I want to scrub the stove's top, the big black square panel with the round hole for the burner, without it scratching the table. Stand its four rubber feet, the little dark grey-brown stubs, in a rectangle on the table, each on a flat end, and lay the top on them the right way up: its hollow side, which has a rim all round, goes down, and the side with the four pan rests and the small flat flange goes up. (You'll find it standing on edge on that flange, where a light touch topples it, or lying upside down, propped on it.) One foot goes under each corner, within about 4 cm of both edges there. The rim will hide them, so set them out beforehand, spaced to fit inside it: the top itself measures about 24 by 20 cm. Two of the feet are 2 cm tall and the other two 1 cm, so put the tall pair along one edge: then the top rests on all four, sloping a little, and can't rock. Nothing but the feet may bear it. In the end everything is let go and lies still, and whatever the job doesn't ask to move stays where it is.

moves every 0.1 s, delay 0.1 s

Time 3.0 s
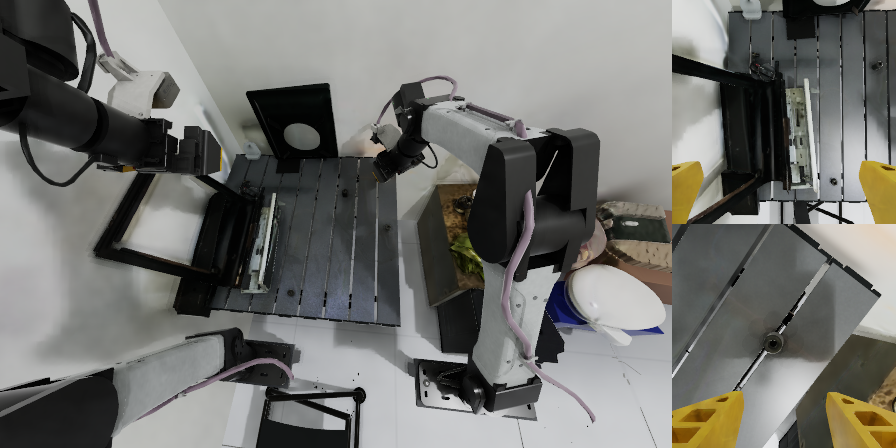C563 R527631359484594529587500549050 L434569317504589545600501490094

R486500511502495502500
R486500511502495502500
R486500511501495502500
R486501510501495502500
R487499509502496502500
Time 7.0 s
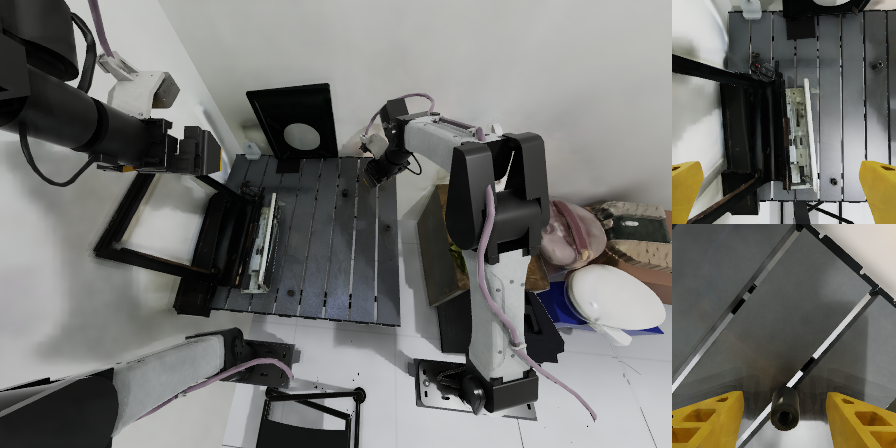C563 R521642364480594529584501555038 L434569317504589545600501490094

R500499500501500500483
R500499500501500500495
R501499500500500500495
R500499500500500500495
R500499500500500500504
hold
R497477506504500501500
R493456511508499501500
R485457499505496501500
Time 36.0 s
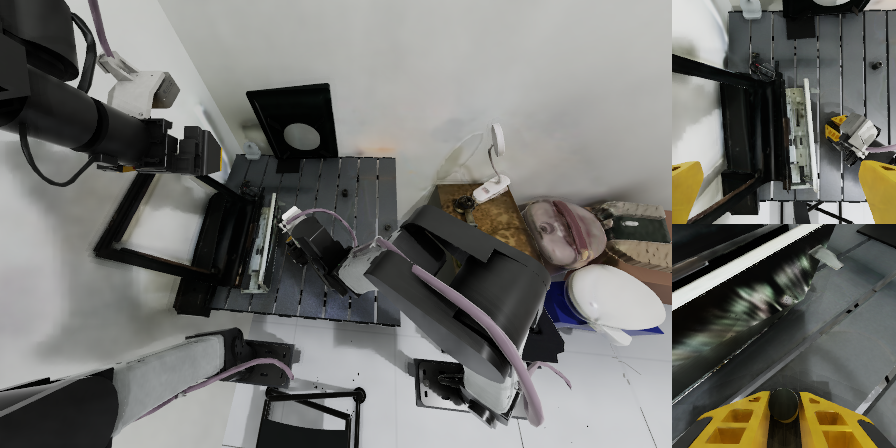C563 R461641318443555561573500568016 L434569317504589545600501490094

R501503499499500500504
R501503499
R501502499499499499540
R501500499499499499540
R500495500500500501536
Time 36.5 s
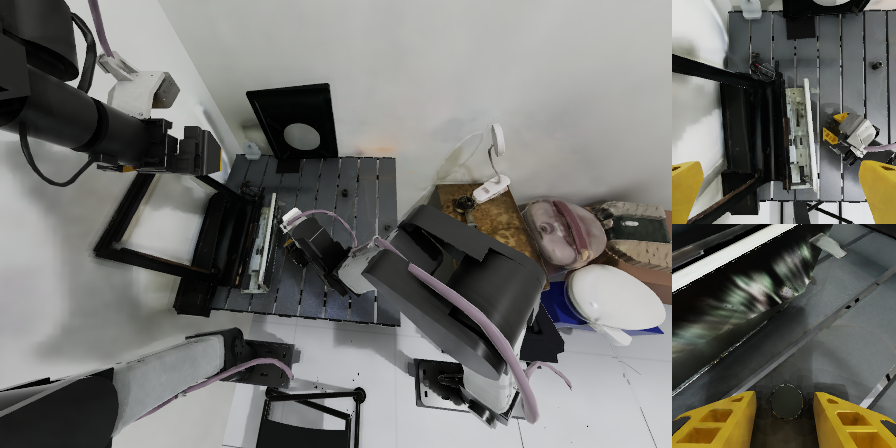C563 R462643318444557560573500568044 L434569317504589545600501490094

R499493500500499501516
R501481498501499502508
R503469495502499504500
R506460492503499504500
R507452491504499505500
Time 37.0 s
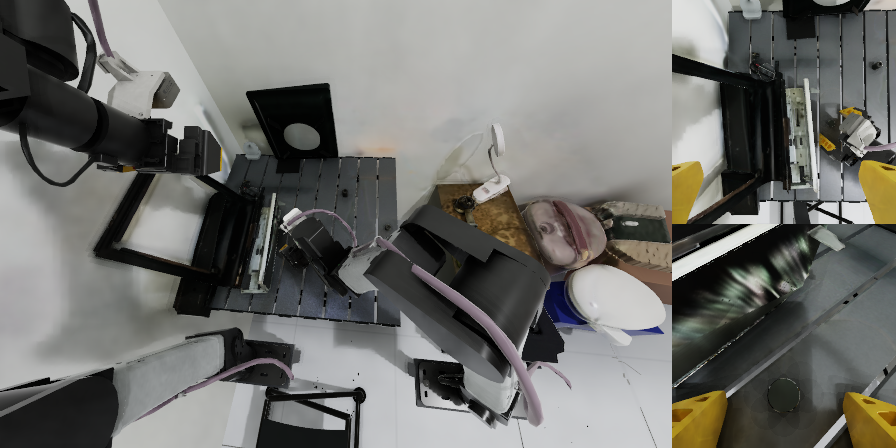C563 R463643317445559560573500568071 L434569317504589545600501490094

R509450493504501505500
R511454495504502504500
R516459510507507504500
R519462524510513505500
R517469522509512505500
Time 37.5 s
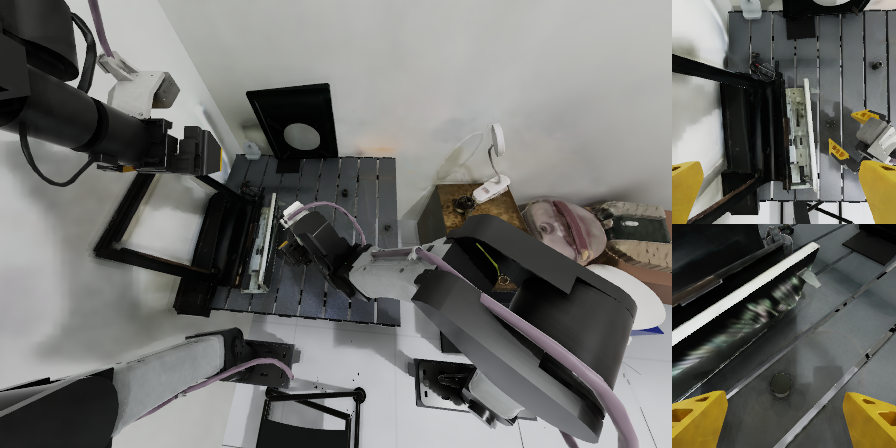C563 R466632315446557562574499567071 L434569317504589545600501490094

R519466531511515506500
R521464539513517507500
R519466536512516506500
R519469540512517506500
R518472544513518506500
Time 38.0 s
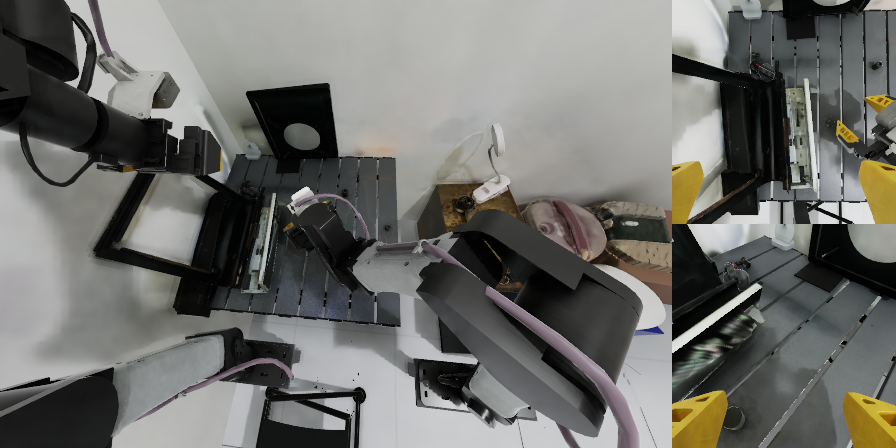C563 R470626325454547575583494555071 L434569317504589545600501490094

R518475540511516506500
R519476541511518505500
R519474544512519506500
R517475540511517506500
R519478541511517506500
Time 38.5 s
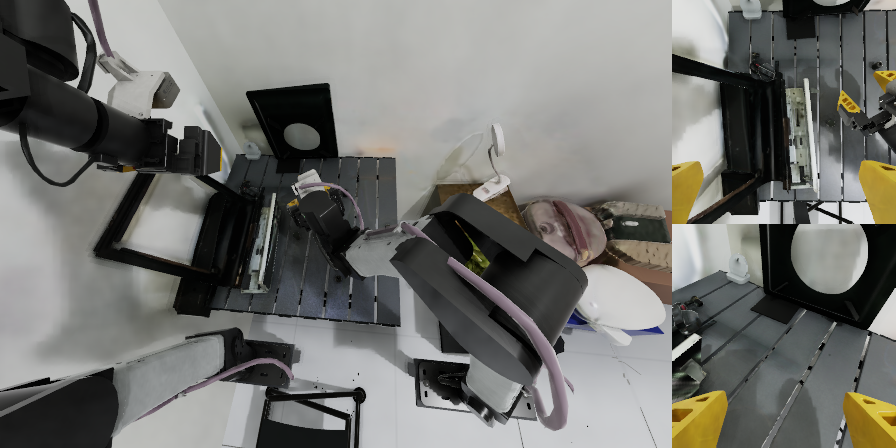C563 R474623339467536587592492538071 L434569317504589545600501490094

R519478545512518506500
R518479541510517506500
R519481542510517505500
R518480542511517506500
R517481542511517506500
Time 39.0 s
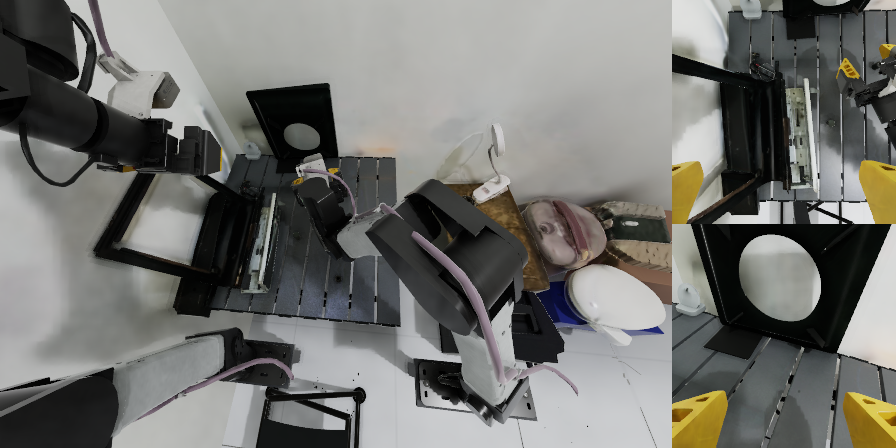C563 R477622354482525595598492521071 L434569317504589545600501490094

R517483528508513504500
R515483524508511504500
R513481524508510504500
R512483525508510504500
R513484522507509503500
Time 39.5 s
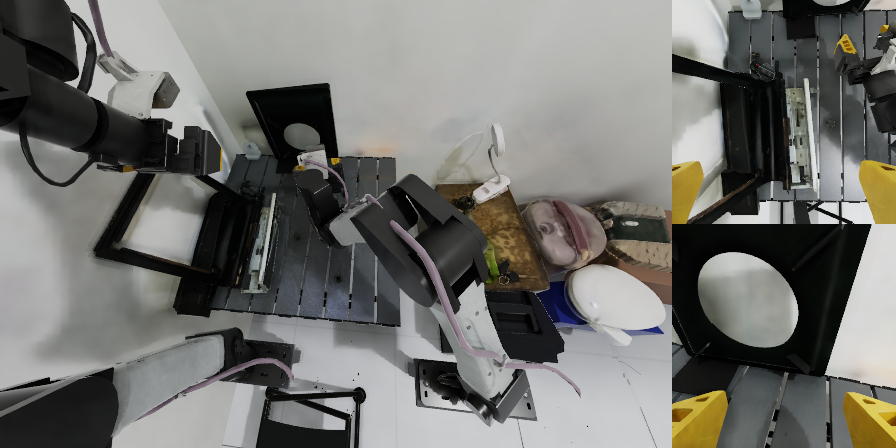C563 R478622364493517598599494508071 L434569317504589545600501490094

R513484519506508503500
R512483517506508503500
R512482517506507503500
R512482516506507503500
R512483516505507503500
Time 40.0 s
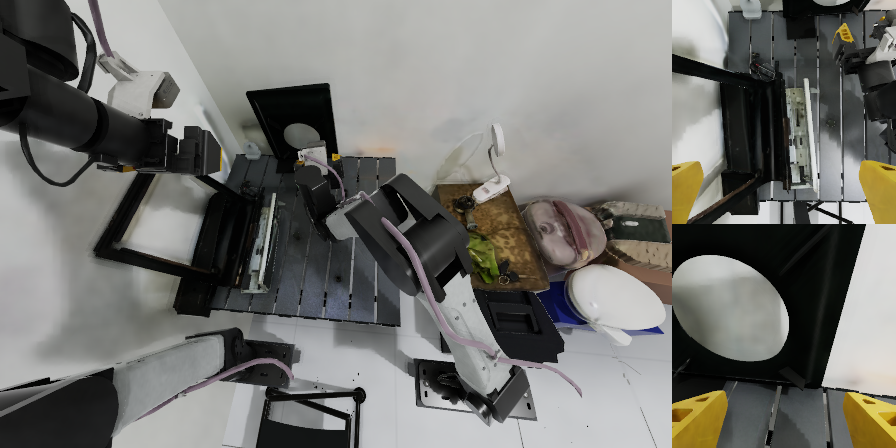C563 R479623369499514599600495502071 L434569317504589545600501490094

R512483514505506503500
R511483511505505503500
R511484508504504502500
R510483507504504502500
R510482507504503502500
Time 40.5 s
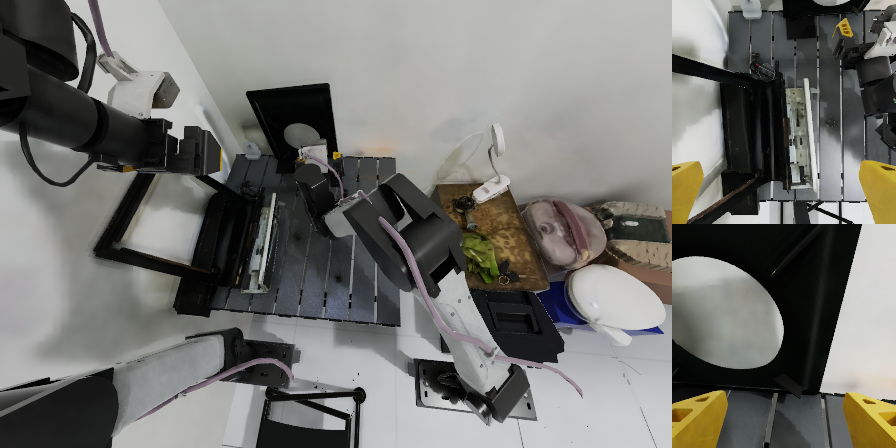C563 R480624371501512599600496499071 L434569317504589545600501490094

R510482507504503502500
R508484506503503502500
R504486504503502502500
R501488501
R500490500
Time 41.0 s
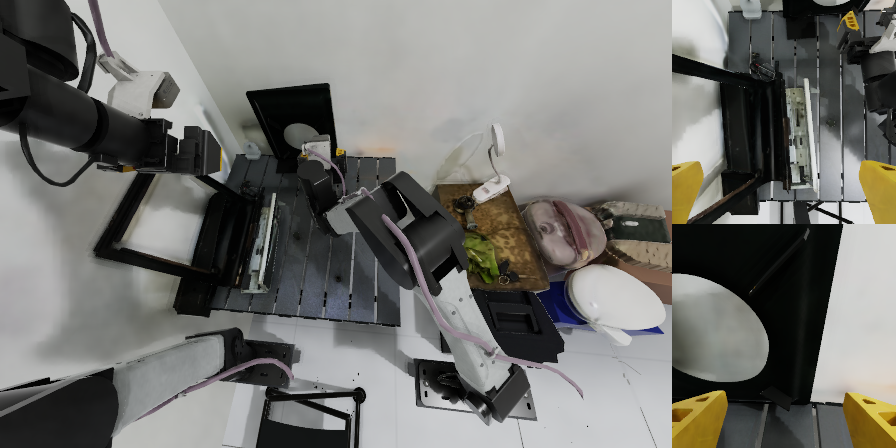C563 R482621373504510599600497496071 L434569317504589545600501490094

R500492500
R499493500
R500493500
R500493500
R500493500
R500493500
R500493500
R500495500
R500498500
